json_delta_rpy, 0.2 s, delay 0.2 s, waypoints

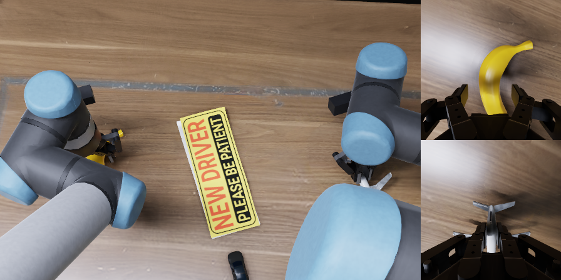R 377 -293 48, -32 -11 -94, 32 -95 0, 14. L 391 241 56, 0 0 -100, 31 -95 0, 62. Camera 37 2 1025, 38 1 -92, 1 -100 0

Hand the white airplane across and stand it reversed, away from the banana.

{"right": {"position": {"x": -0.9, "y": 1.0, "z": -17.9}, "rotation": {"roll": -0.1, "pitch": 0.0, "yaw": 0.2}, "grip": 0.00}, "left": {"position": {"x": 0.3, "y": 0.7, "z": -29.7}, "rotation": {"roll": 0.2, "pitch": 0.1, "yaw": 0.2}}}
